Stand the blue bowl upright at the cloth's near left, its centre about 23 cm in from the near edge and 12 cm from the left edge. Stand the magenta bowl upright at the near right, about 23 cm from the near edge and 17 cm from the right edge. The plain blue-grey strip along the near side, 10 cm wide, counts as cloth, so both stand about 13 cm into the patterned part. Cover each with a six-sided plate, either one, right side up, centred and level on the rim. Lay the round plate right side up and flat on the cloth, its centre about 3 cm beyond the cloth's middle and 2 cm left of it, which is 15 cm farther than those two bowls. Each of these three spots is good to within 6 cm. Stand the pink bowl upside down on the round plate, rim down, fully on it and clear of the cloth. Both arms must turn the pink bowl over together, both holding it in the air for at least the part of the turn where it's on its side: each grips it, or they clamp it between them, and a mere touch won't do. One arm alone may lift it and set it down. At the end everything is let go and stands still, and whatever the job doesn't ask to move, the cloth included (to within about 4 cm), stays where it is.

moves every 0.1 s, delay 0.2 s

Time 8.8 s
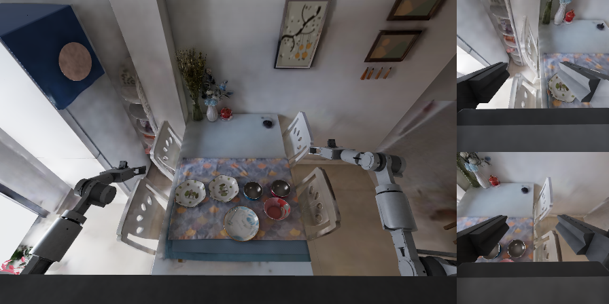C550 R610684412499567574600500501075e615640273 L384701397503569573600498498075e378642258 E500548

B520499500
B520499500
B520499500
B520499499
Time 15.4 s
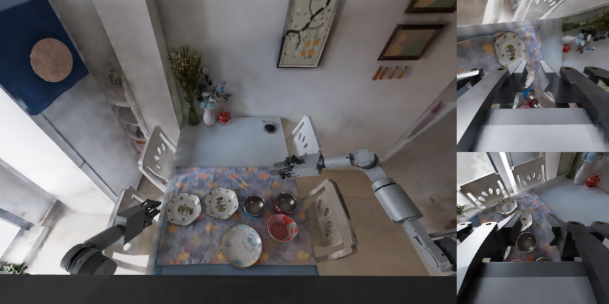C549 R550684379430564533548509587035e631634278 L427690336519570569518429568020e393626202 E500548

R500517500e500517500 L500517500e500518501
R500517500e500517500 L500518500e500518501
R500518500e500517500 L500518500e500518501
R500518500e500517500 L500517501e500518501
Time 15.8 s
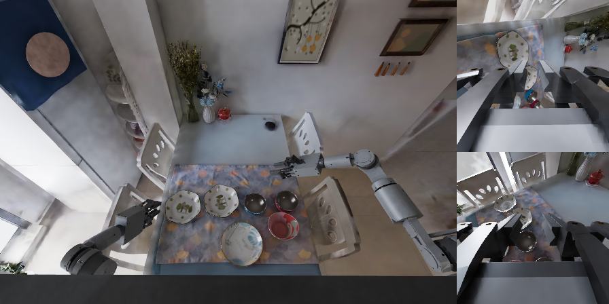C550 R548689379430564533549509586035e629639277 L425695337520570568518429568020e390631203 E500548

R500518500e500517500 L500517500e500518501
R501517501e500518500 L500517500e500518501
R500517500e500518500 L500518500e500518501
R500518500e500517499 L500518500e500518501
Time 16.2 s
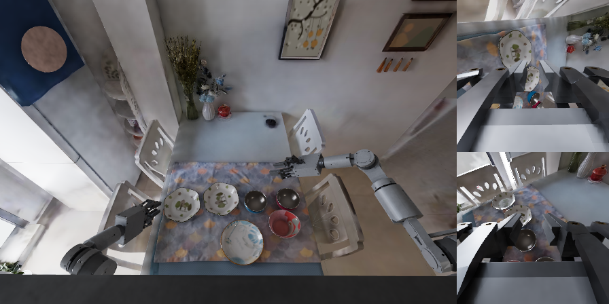C549 R548686379430564533549509586035e629636277 L425692338520570568519429568020e389628204 E500548

R500518500e500517499 L500517500e500518501
R500518500e500517499 L500517500e500518501
R500518500e500517499 L500518500e500518501
R500517500e500517499 L500518500e500518501
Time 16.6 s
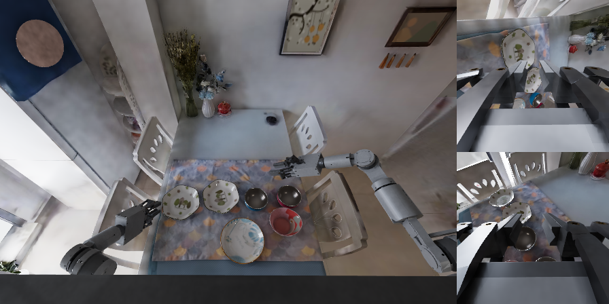C550 R549688382430564533549509587035e630638280 L426693340520570568518429568020e390629206 E500548

R500517500e500517499 L500517500e500518501
R501518500e500517499 L500517500e500518501
R500518500e500517499 L500518501e500518501
R500517500e500517499 L500518500e500518501
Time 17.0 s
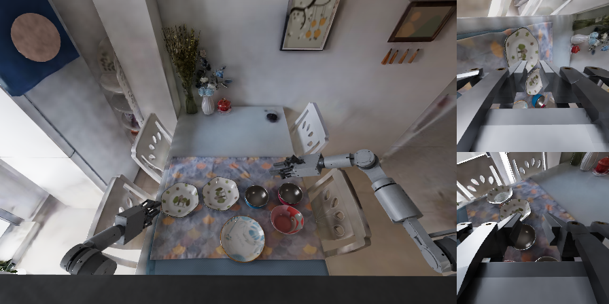C549 R550686384430564532548509587035e632636283 L427691341519570569518429568020e394627206 E500548

R501517500e500517500 L500517500e500518501
R500518500e500517499 L500517500e500518501
R500518500e500517500 L500517500e500518501
R500518500e500518499 L500518500e500518501
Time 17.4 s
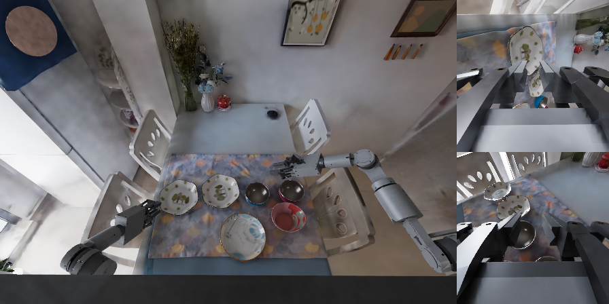C549 R551687385430564533549509587035e632637283 L428693344520570568518429568020e393629210 E500548

R500518500e500518499 L500518500e500518501
R500517500e500517499 L500517500e500518501
R500517500e500517499 L500517500e500518501
R500518500e501517499 L500518500e500518501
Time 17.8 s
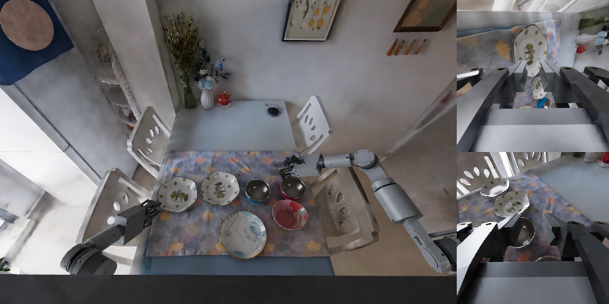C550 R548688381430564534550509586035e629638278 L425694340520570568519429568020e389630206 E500548

R500518500e500517499 L500518500e500518501
R500517500e500517499 L500517500e500518501
R500517500e500517499 L500517501e500518501
R500518500e500517499 L500518500e501518501
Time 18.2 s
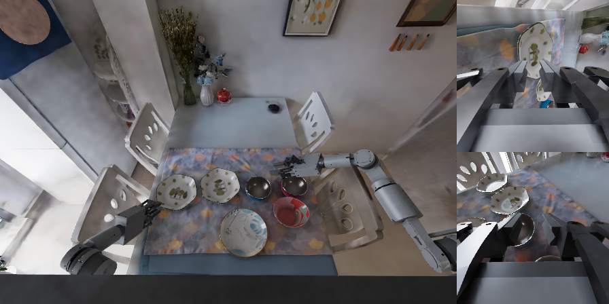C550 R550684380430564533549509587035e632634279 L427690338519570568518429568020e393626204 E500548

R500518500e500517499 L500517500e500518501
R500518500e500517499 L500517500e500518501
R500511500e500511499 L501512500e501512501
R500505499e500505499 L501506500e500506501
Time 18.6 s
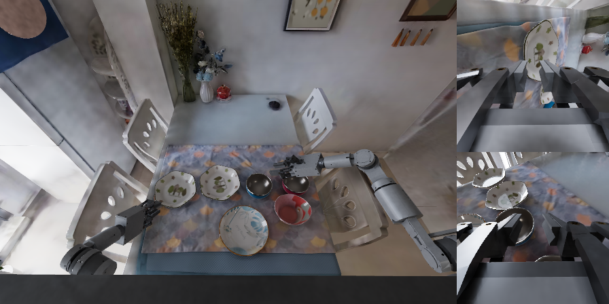C549 R549688381430564533549509587035e630637280 L426694339520570568518429568020e391628206 E500548

R501503500e501503499 L500502500e500504501
R501503500e501504500 L500502500e501504501
R500502500e501505500 L500503500e501506501
R500503500e501506500 L500503500e500507501
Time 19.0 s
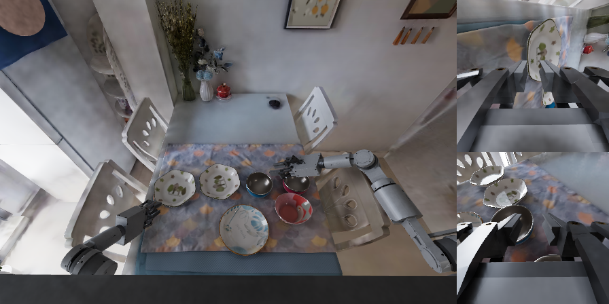C549 R553685384431564534550509586035e633634282 L430691343520570568519429568020e393626210 E500548

R500505500e500504500 L500504500e500505501
R500502500e500503500 L500502500e501503501
R500502500e500504500 L500502500e500504501
R500503500e501505500 L500503500e500505501
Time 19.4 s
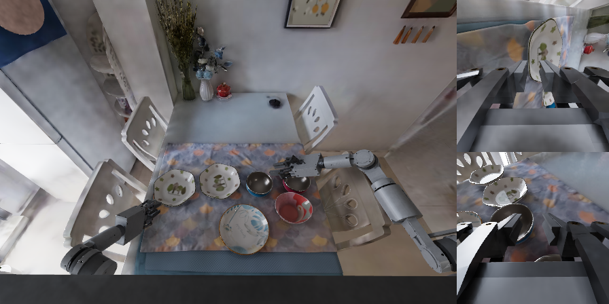C549 R548686383430564533549509587035e629636281 L425692341519570568518429568020e390628207 E500548

R500503500e501505500 L500503500e501506501
R500503500e500504500 L500503500e501505501
R500503500e500503500 L500503500e500504501
R500503500e501504500 L500503500e500505501
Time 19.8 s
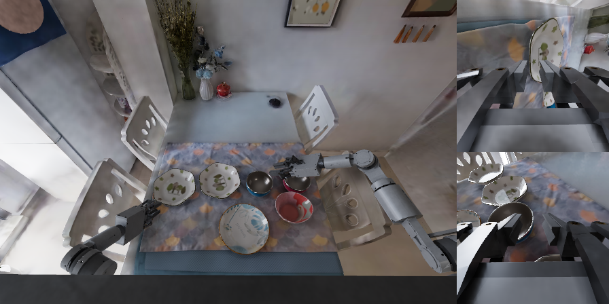C549 R548686383430564533549509587035e629636281 L425692341519570568518429568020e390628207 E500548

Re501504500 Le501504501
Re500502499 Le500502501
Re500500499 Le500500501
Re500500500 Le500500501
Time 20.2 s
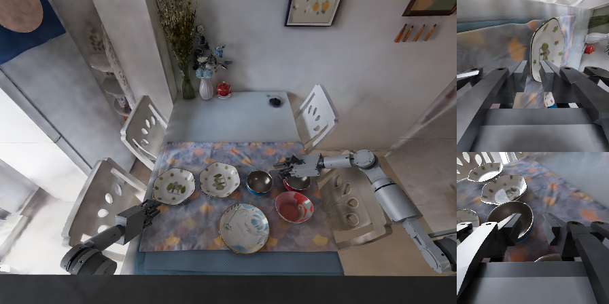C549 R548686383430564533549509587035e629636282 L425692341519570568518429568020e390628207 E500548

Re500500499 Le500500501
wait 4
R497503501 L501503503
R495506503 L502507506
R488511506 L503514512e484510518
R483518508 L504519516e479514525
R482519508 L504521519
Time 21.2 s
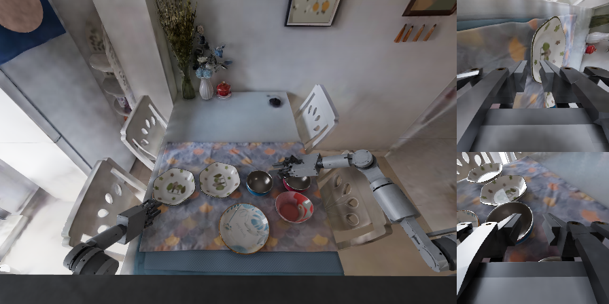C549 R546688384430564533549509587035e627636283 L425695343519571568517430569020e389630210 E500548

R482518509 L505521520
R487513506 L504516516500500501500e488510523
R492508503 L503511512e482508521
R496504502 L501506507
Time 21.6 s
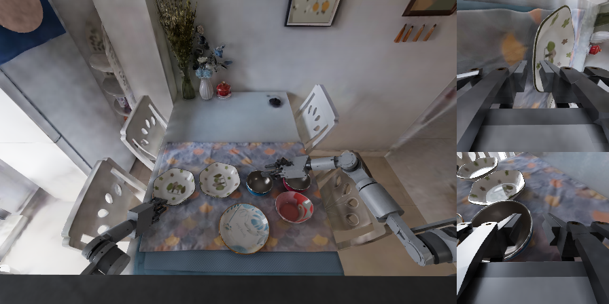C549 R538696387430563533549510587035e621636286 L427704350519571568517429569020e385634219 E500548

L500501502
R500500500501500499465 L500500501500500500479e489501506
R500500500501500499465 L500500500500500500479e489501506
R500501500500500500477 L499500500500501500490
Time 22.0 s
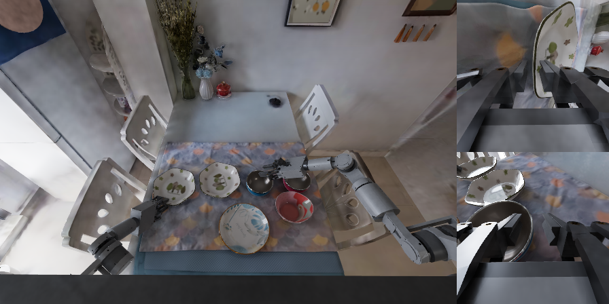C549 R538697388431564533549509587023e619636286 L428705352519571568518429569010e380635223 E500548

hold
hold
hold
hold
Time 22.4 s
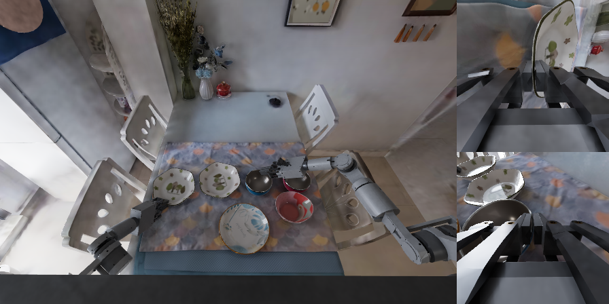C549 R538697388430564533549509587004e619636286 L427705352519571568519430569004e378635224 E500548

hold
hold
hold
hold
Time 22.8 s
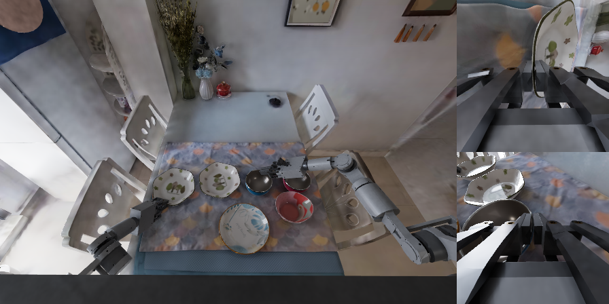C549 R538697388430564533549509587004e619636286 L427705352519571568519430568004e377635224 E500548

R500492500 L500491500
R499484499 L500482500
R489471496 L500463502500501500496
R480460493500501500497 L499446503500503501496e475502518
R465467487500502500497 L491441511500510500496e449500537
R452479482500502500497 L483442518501517500496
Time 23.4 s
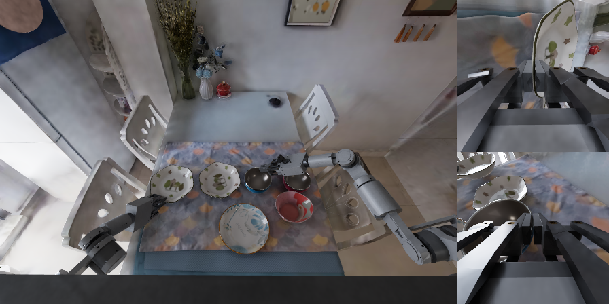C549 R533685387431564534550509586004e618637286 L427691352520572566520431569004e368634230 E500548

R444491479501502500497 L473460527501526500496
R440498478500502500497 L468476534500533500496
R438500477500503500497 L461486539500535500496
R438499477 L460492541501536500496
